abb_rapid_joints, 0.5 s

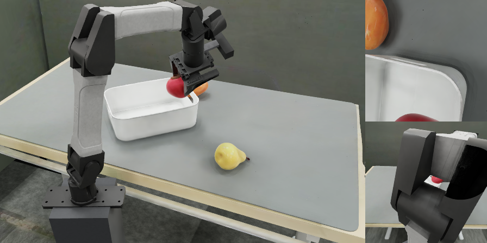R joints -52 102 96 -63 -21 17, 283 -244 169, 48 -4 -88, -80 -43 -42, 66. Camera -660 -248 666, 83 0 -56, 0 -100 -1
MoveAbsJ [-51.8,102.3,96.2,-63.3,-20.6,17.1], vmax, fine, tool0;
g_MoveTo 66.4;

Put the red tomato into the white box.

MoveAbsJ [-35.9,109.4,106.8,-68.1,-17.7,-3.3], vmax, fine, tool0;
g_MoveTo 25.6;
